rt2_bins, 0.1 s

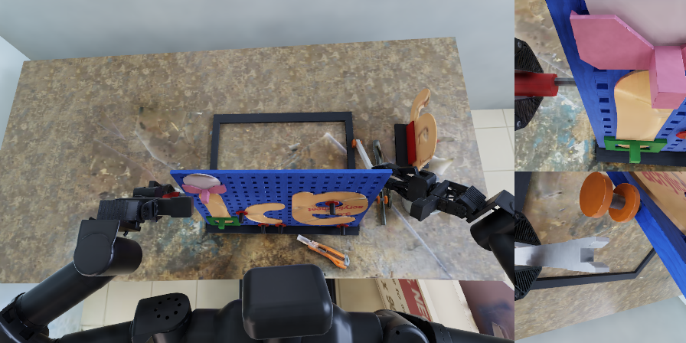R 416 -292 189, 50 70 -51, 72 -1 69, 20. L 329 324 280, 34 0 -94, -94 1 -34, 22. Camera 145 -14 1127, 28 9 -95, 1 -100 -9

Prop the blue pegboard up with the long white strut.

0 126 127 126 129 125 129 255 128 128 128 128 128 128 255
